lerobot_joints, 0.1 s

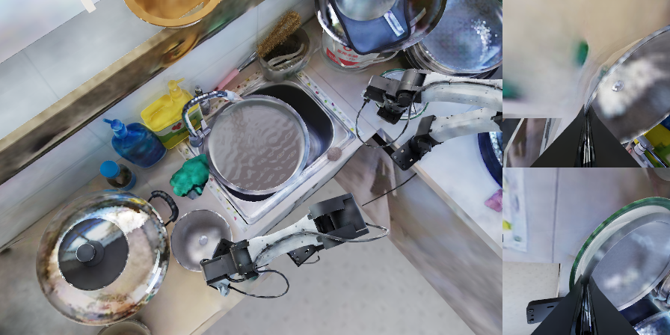R joints 26 65 39 -68 16 10, 145 -210 74, 7 -28 -96, 28 -91 29, 7. L joints 71 85 47 -41 14 -46, 130 476 52, 30 10 -95, 86 41 31, 3. Camera 47 451 1167, 21 -17 -96, -63 -77 0
{"right_j1.pos": 26.5, "right_j2.pos": 65.1, "right_j3.pos": 39.0, "right_j4.pos": -67.9, "right_j5.pos": 16.3, "right_j6.pos": 10.0, "right_grip.pos": 7, "left_j1.pos": 70.6, "left_j2.pos": 84.6, "left_j3.pos": 47.0, "left_j4.pos": -40.5, "left_j5.pos": 14.3, "left_j6.pos": -45.9, "left_grip.pos": 3}

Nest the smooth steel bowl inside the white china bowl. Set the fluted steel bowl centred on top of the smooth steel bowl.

{"right_j1.pos": 26.5, "right_j2.pos": 65.1, "right_j3.pos": 39.0, "right_j4.pos": -67.9, "right_j5.pos": 16.2, "right_j6.pos": 10.0, "right_grip.pos": 0, "left_j1.pos": 70.6, "left_j2.pos": 84.6, "left_j3.pos": 47.0, "left_j4.pos": -40.5, "left_j5.pos": 14.3, "left_j6.pos": -45.9, "left_grip.pos": 0}
